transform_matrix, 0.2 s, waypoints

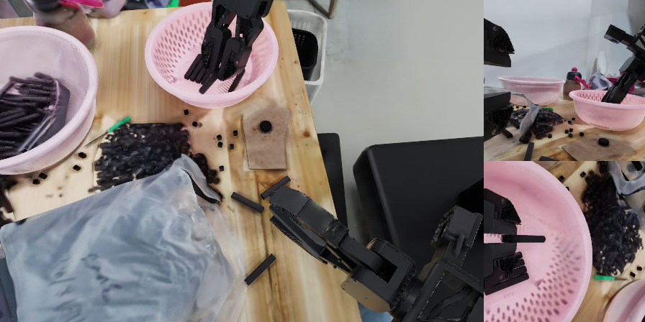R 600 -175 49, 38 36 -85, 69 -73 0, 10. L 545 128 135, 70 -71 -6, -9 0 -100, 32. Camera 607 273 549, -5 -45 -89, -99 10 1
right matrix: 0.620 0.686 0.380 0.600 0.584 -0.727 0.360 -0.175 0.523 -0.001 -0.852 0.049; gripper: 0.010
left matrix: -0.708 -0.090 0.701 0.545 -0.704 0.001 -0.711 0.128 0.063 -0.996 -0.064 0.135; gripper: 0.032

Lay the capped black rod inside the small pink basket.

right matrix: 0.623 0.688 0.371 0.600 0.590 -0.725 0.355 -0.174 0.513 -0.002 -0.858 0.038; gripper: 0.000
left gripper: 0.033
